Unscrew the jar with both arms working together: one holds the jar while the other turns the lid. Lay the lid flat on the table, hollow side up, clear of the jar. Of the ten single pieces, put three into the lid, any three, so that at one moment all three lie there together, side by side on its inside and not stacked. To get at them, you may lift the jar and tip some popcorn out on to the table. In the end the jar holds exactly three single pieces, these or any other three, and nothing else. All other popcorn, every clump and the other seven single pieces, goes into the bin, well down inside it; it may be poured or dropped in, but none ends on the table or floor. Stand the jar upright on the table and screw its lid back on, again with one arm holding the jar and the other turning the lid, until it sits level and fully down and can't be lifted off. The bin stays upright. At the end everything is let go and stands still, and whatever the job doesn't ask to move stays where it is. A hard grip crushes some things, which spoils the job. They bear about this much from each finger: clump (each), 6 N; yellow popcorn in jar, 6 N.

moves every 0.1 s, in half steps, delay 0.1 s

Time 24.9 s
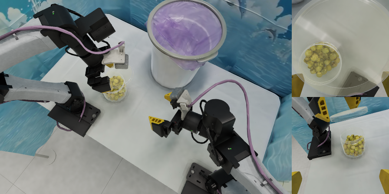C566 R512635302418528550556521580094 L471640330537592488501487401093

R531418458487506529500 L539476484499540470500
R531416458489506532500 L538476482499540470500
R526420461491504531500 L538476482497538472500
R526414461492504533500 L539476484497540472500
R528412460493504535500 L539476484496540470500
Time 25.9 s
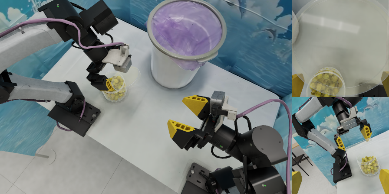C566 R520611291416502555550542576094 L480635326548582468456490411093

R505486492 L552464469489548453500
R505484492 L555462467485542448500
R503486493 L560458464480532442500
R504492495 L564460462474524441500
R503496498 L564468459469514444500
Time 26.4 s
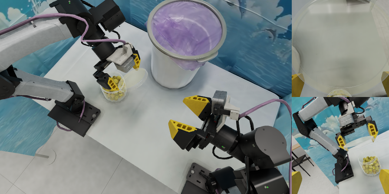C566 R521609290416502555550542575094 L488631323557567452437497422093

L563468458465506444500
L564460459464500443500
L564454459464500443500
L565450464462498444500
L566448466462498444500
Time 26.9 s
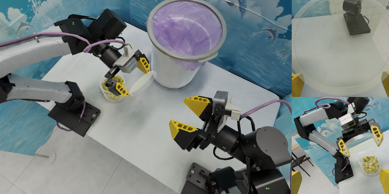C566 R521609290417502555550543575094 L498631317573540445440499420093

L562444470465498444500
L554438473471500447500
L544436476475500450500
L529442483485502460500
L522450487488500465500
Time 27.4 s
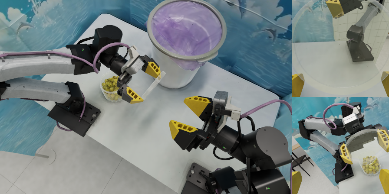C566 R521609290416502555550543575094 L507628313581513442442496418093

L519458489491498468500
L516472484491498473500
L516478484490498476500
L515474486491498473500
L512474488492496475500
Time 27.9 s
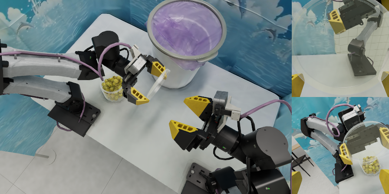C566 R521609290416502555550543575094 L511624312582500443443496418093

L504478491494498478500
L498476492499498482500
L495480491501500486500
L495490491501502490500
L494492490501502490500
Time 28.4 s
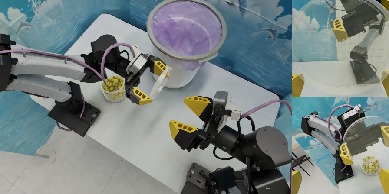C566 R521609290416502555550543575094 L512623312583495445445497417093

L494494490501502490500
L495496491500502493500
L497498495
hold
hold
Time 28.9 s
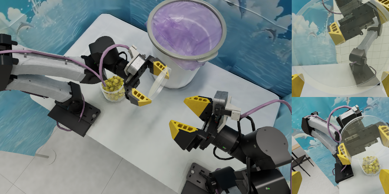C566 R521609290416502555550543575094 L511621310582491444444500417093

hold
hold
hold
R474498515501502502494
R451496531502502503494
R438498544499504503488
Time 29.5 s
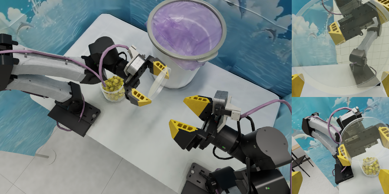C566 R517608290415501552548542577089 L511622310582491444444500417093

R462500546499510503488
R475492545502514503488
R478480534508512505488
R472482531508508505488
R476492526504506502488
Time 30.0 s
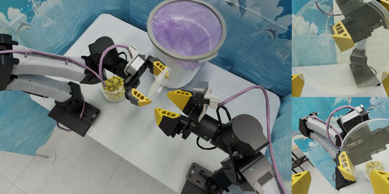C566 R509609297416501554549543576067 L511622310582491444444500417093

R483494522502506503488
R484490516504506502488
R482488513504504502488
R487492513501504502488
R488498512501504502488
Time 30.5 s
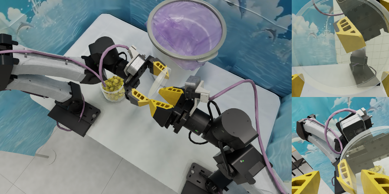C566 R506608300417501556551543575044 L511622310582491444444499417093

R488498512501502502488
R484498512501502502488
R486500511500502500488
R490498506500502500488
R495498503500502500493
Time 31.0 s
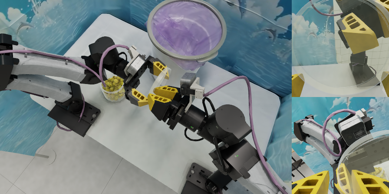C566 R504609303417501556551543574022 L511622310582491444444499417093

R496496500
R496496500
R496498500
hold
hold
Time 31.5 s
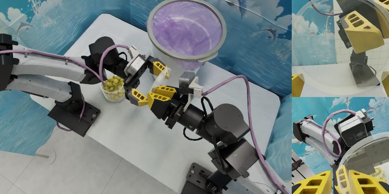C566 R503609303418501557552543574020 L511622310582491444444499417093

hold
R500500500500500500495
R500500500500500500495
R499500498500498500492
R499500498500498500493
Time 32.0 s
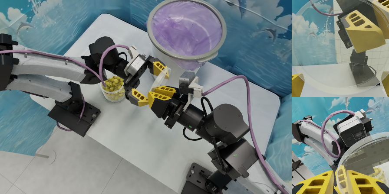C566 R503609303418501557552543574013 L511622310582491444444499417093

R498500497500498500495
R499500498500498500495
R500502500500500500495
hold
hold
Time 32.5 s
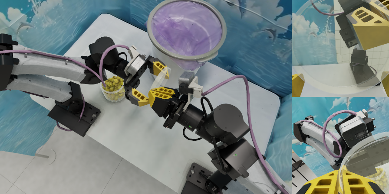C566 R503608303417501556551543574003 L511622310583491444444499417092

hold
R501504502502500499506
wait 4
L500498500502500499505
hold
hold
hold
L494504506500500500514
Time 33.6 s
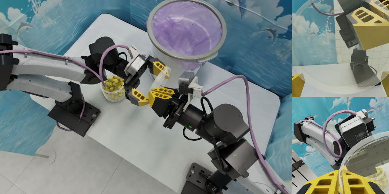C566 R503608303417500556551543575004 L511622310583491444444500417092

L489512509
L472514519
R500506500 L456512528500498500500
R499506498 L443500541504488507500
R499506498 L435492543507480516500
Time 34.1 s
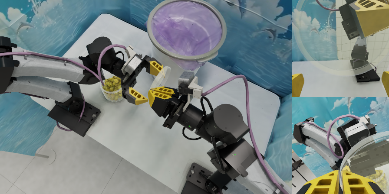C566 R503608303417499556551541575004 L507624315584493447447498415094

R497524499486500488500 L434498546507472528500
R497542502477502474500 L441512549505468539500
R495556503471502464500 L447524552503466547500
R492554502470502457500 L447536552498464552500
R493558500469500456500 L441538549498464552500
